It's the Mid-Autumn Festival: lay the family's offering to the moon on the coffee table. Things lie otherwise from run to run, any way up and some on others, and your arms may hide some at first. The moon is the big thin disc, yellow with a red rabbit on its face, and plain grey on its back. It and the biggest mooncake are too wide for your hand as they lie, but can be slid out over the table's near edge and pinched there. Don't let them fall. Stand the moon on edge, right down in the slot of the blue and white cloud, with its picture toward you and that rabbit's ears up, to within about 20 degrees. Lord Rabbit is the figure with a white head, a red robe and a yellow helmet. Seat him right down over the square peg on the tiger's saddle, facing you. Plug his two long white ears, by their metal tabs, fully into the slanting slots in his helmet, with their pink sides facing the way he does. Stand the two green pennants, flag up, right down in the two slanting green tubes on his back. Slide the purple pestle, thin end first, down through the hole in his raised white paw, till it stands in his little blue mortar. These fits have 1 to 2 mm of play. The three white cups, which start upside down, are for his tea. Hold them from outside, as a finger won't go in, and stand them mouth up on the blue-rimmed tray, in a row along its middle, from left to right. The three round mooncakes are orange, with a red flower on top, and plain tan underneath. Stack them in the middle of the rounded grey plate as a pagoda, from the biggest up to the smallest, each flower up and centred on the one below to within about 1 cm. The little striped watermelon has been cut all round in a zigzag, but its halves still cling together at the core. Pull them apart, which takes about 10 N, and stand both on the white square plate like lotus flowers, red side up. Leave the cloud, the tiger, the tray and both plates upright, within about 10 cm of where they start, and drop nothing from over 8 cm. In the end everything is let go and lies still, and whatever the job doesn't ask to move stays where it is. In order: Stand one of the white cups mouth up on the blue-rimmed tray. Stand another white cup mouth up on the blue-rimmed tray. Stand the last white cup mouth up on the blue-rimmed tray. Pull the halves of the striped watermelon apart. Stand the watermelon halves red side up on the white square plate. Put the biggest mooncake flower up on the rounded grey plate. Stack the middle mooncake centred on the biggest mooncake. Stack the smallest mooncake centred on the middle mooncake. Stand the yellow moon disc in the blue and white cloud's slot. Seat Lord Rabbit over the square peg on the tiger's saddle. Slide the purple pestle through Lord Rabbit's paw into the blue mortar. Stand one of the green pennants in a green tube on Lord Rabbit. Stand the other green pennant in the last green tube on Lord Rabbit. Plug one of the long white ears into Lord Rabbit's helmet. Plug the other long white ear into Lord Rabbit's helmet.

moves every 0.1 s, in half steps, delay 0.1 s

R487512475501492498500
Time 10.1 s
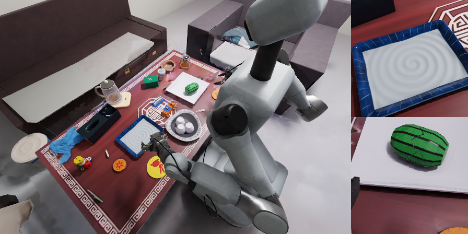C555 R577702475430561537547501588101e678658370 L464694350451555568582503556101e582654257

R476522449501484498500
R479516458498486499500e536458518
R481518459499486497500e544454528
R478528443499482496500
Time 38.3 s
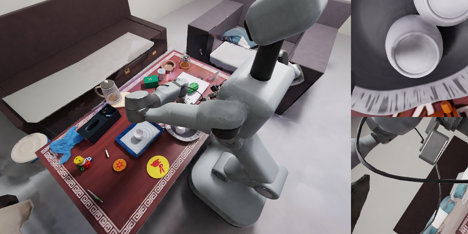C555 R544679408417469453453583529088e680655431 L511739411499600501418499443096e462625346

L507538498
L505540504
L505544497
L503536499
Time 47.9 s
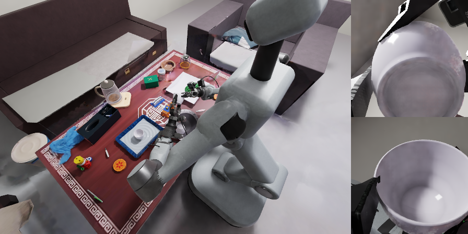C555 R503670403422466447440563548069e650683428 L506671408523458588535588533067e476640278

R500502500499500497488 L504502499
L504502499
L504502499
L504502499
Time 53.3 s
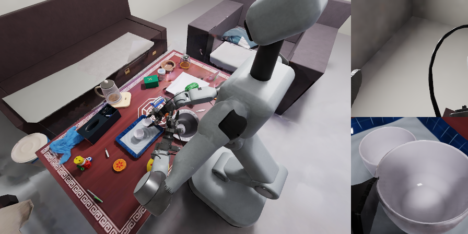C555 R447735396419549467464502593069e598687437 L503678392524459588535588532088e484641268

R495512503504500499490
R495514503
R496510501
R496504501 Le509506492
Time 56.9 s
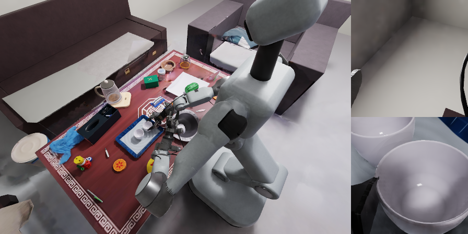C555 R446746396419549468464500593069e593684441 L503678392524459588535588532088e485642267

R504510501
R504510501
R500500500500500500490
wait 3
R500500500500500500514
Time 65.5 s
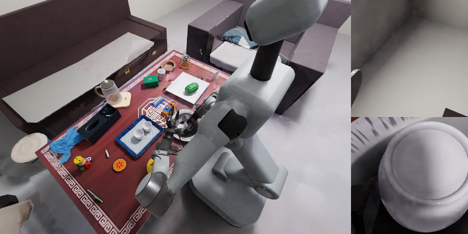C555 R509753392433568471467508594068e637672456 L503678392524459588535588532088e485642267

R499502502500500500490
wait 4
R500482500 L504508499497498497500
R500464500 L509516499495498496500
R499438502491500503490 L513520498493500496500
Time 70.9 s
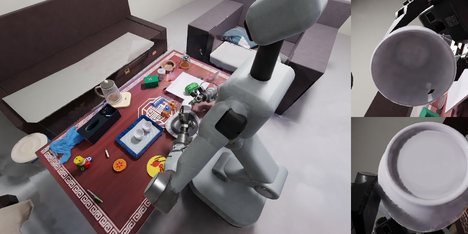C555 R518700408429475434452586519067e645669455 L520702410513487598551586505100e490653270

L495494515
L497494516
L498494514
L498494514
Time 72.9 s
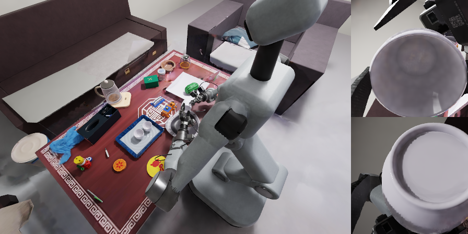C555 R518700408429475434452586518088e645669455 L520701413513487598550587505070e490655271

R499504502
hold
R511506512 L486484490
R523508522 L475468478
R529514534504500499500 L462456474491498501490
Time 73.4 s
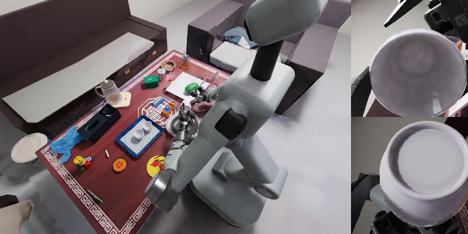C555 R520701410430475434452586518088e646669456 L518699411514487598550586504070e489651269

R530516539506500500500 L455448478483498501490
R518512529 L469454486489498501490
R516512536511498499500 L463472484483498501490
R518514550520496498500 L448494473471498499490
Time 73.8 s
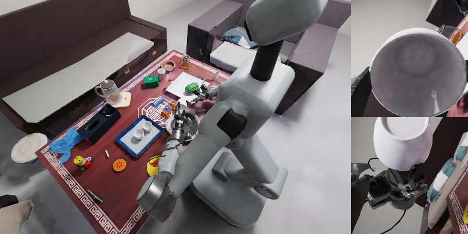C555 R525703416430478432451585522088e647665458 L510693407512500599551586494070e487637263

R512510543516498496500 L453488481482498503490
R508508542517496499500 L459490483480498502490
R512512548523494499500 L447502475470498501490
R508508549520498498500 L451494481480498504490
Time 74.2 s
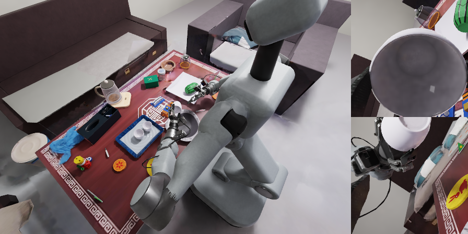C555 R528707425432490427452581533088e647661462 L499694401510520597551583478070e486623258

R507508544520496498505 L457494485480498502490
R509512545524494497505 L447506475471496499490
R505508544520498498500 L450498480480496504490
R505508544520496498500 L453498483480498504490
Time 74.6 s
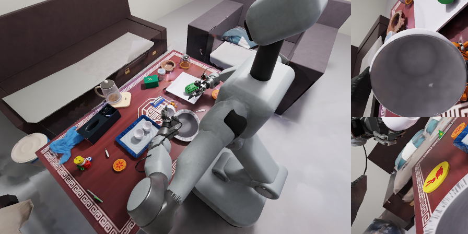C555 R529709434434502425452576543092e647656466 L490694397508535593551579466070e488612256

R508512549524494497500 L445510475471498499490
R505506545519498500500 L447500482480498504490
R505508544519496500500 L447502482480496504490
R509512547526494498500 L441514474470496501490
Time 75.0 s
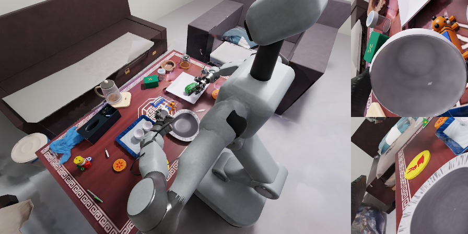C555 R531712442438514423451570552093e647652469 L481698392507552585552571452070e489607254

R505506545521498498500 L445504483480496504490
R505506544519496500500 L442504484480496504490
R508512549523494499500 L439518473470496501490
R505506545520498498500 L445506483480496502490
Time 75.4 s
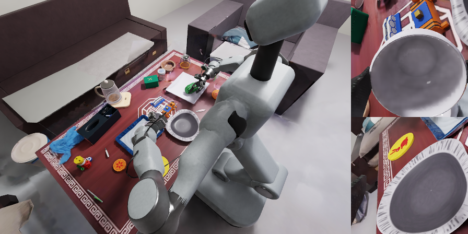C555 R533714451441528424450561562093e646649471 L470702386505568573552560440070e489608254

R507508544520496498506 L446506485480496502490
R509514547526494498506 L441520475472496502490
R504506543521496500500 L444508485480496502490
R506506542519496500500 L445510483479496502490
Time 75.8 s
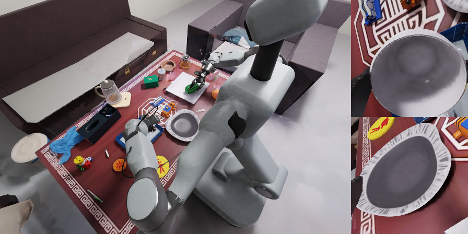C555 R535716460443540428449551569098e645645473 L461705382503579561553550432070e486613257

R509512547524496497500 L439522475472496502490
R506506542520498498500 L446514485480496502490e485550521
R506504542519496500500 L446514484479496500490e484556526
R509512545523494499500 L443526476473494500490
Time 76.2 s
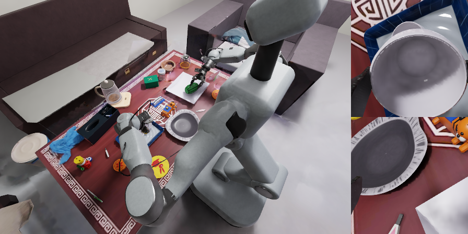C555 R537719469447552433447541574098e645643475 L451710377503589545554536424070e483621261

R506506542520496498500 L445518483479494502490
R505506544520496498500 L446518484479496500490
R508512549523496499500 L441528475473496500490
R505508544521496500500 L449524482479496502490
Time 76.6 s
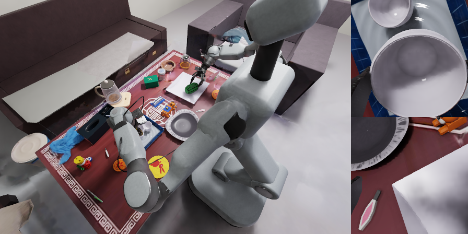C555 R538721478450563441445530578098e644640476 L440715371501596527556522420070e478631270

R509508540520496498500 L451524483479496502490
R507510544523496499500e500478508 L445532475473496500490
R506508542521496498500e500478508 L451530481477494499490
R507506538520494498500 L459540483481496500490
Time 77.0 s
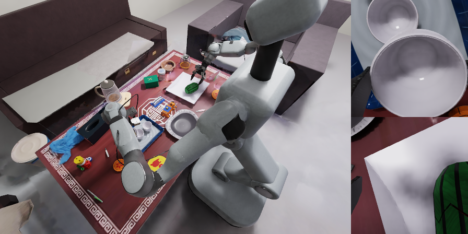C555 R540724487452572450443518580098e644637477 L430721367500599510557509419070e473636280

R505506537519494500500 L465550483484496499490e479502540
R506506535517496499500 L475550486486498498490e481496536
R505506525513498498500 L475534486489498501490
R502504520511498499500 L485530493
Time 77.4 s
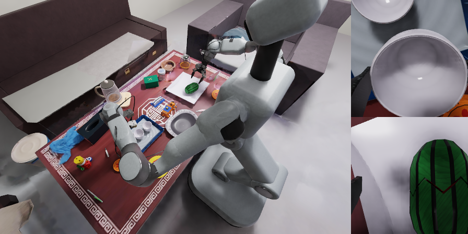C555 R542725494455579458441509580098e644635478 L425730364500600501559500419070e470638287

R502504520511498499500 L494528498
R502502520511498499500 L499526496e494492506
R502502513508498500500 L499522496e492486506
R501502511 L495516494
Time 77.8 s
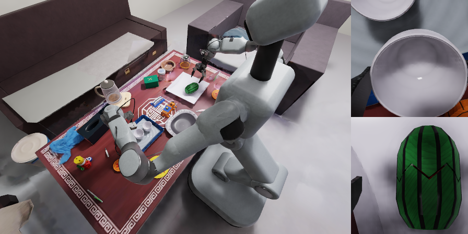C555 R542726498456582463440503580098e644635478 L424735365500600501559500419070e469638289

R501502509504498499500 L495512494
R501502509 L499512497
R500500506504498499500 L501512498
R501502509506498500500 L501514498e493488508
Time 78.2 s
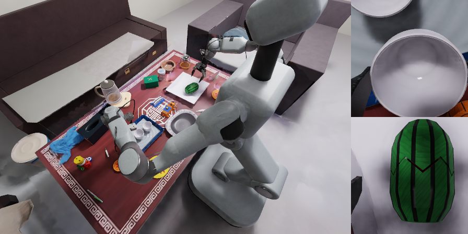C555 R543727500457583465439502579098e644634478 L424737364500600500559500419070e469637289

R500502506 L499512497e491486508
R499500502 L495504494
R499500502 L495500496
hold
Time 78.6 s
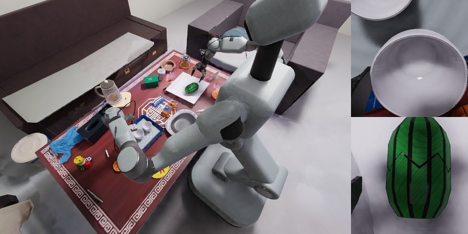C555 R543727501457583466438500579098e644634478 L424739364500600500559500419070e468636290

hold
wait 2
L500504500
L501510498
L501512498
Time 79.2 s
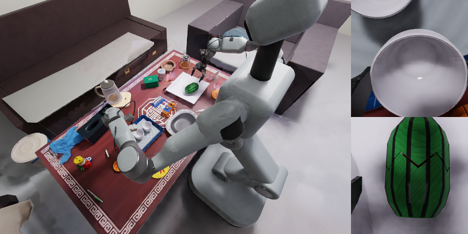C555 R543727501457583466439500579098e644634479 L423740364500600501559501419070e468636290

L503514499
L504514501
L504514499e493492508
L503514499e493492508
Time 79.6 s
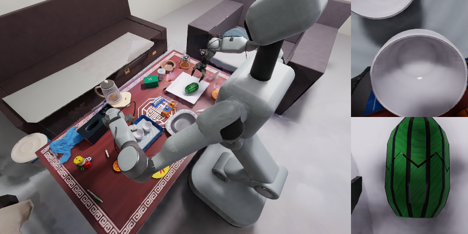C555 R543727501457583466439500579098e644634479 L424742365500600501559500419070e468637291

L497512495
L498512499
L502512501
L503514499
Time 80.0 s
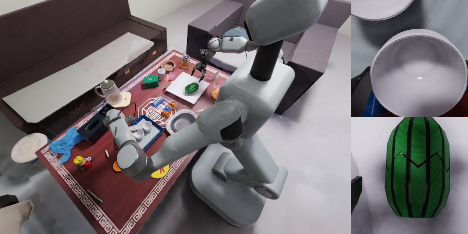C555 R543727501457583466439500579098e644634479 L423744365500600501559500419070e467636292

L503514497
L503512499
L503510499
L503508499e496494507
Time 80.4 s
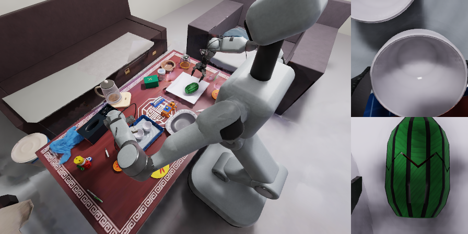C555 R543727501457583466439500579098e644634479 L423746365500600500559500419070e467637292

L503508499e494492506
L499506497
L499506497
L501506498
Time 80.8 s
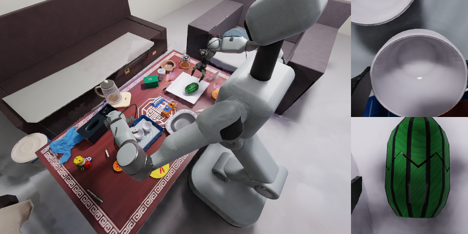C555 R543727501457583466439500579098e644634479 L424747365500600501559500419070e467636293

L501508498
L500500500
hold
hold
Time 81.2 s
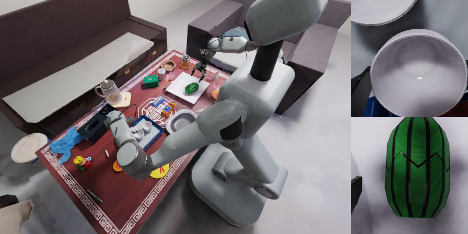C555 R543727501457583466439500579098e644634479 L424747365500600501559500419070e467636293

hold
L500502500500500500514
L500502500500500500514
L500500500500500500512
hold
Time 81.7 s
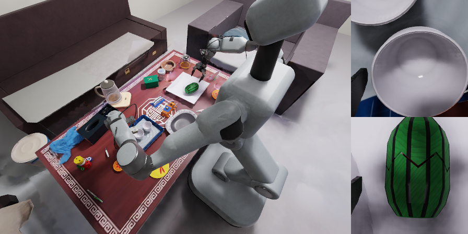C555 R543727501457583466439500579098e644634479 L424747365500600500559500419083e467636293

hold
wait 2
L500488500
L500476500
L498462499
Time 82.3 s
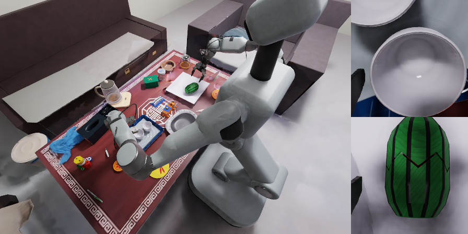C555 R543727501457583466439500579098e644634479 L424746364500600500559500419084e467635292

L499454502
L499444504
L498436506
L496428505
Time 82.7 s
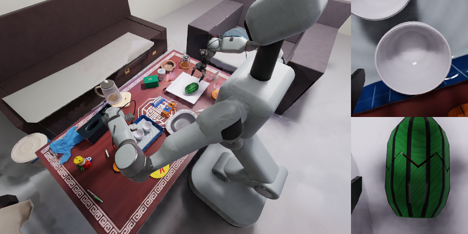C555 R543727501457583466439500579098e644634479 L424735364500600500559499419084e467632290

L496426505
L496454505
L498482506
hold
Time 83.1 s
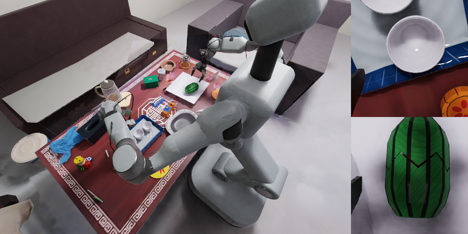C555 R543727501457583466439500579098e644634479 L424726365500600500559500419084e466628288

hold
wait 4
R489526488
R475550478500502500500
R484540478
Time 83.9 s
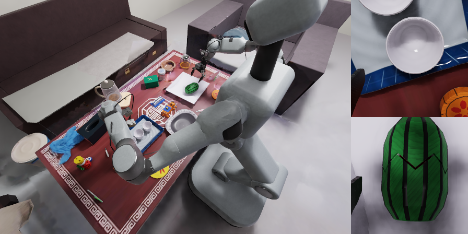C555 R540731499456583467439499579098e643636478 L424726364500600500559500419084e466628288

R487540481501502498500
R481546486
R480548475498502499500
R486538483
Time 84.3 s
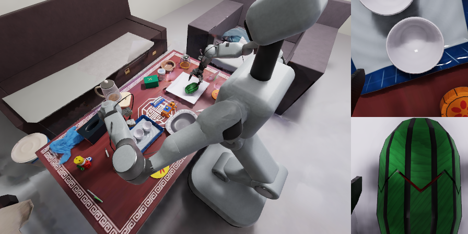C555 R536739495456583467439499580098e640640478 L424726365500600500559500419084e466628288

R490532491
R488528490
R492524491
R495516494
